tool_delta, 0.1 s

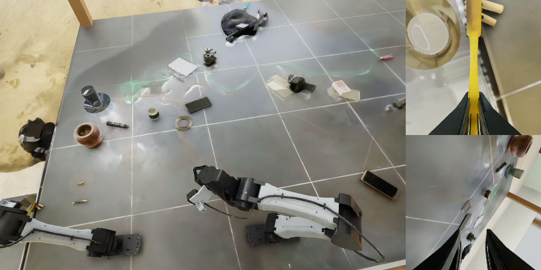R -33 744 318, -54 57 62, -63 -76 15, 30. L -767 918 161, 14 97 19, 98 -11 -15, 10. Camera 1047, -2 84 54, 100 2 0

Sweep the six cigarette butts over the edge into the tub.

R500500500500500500501 L498468501497500499490
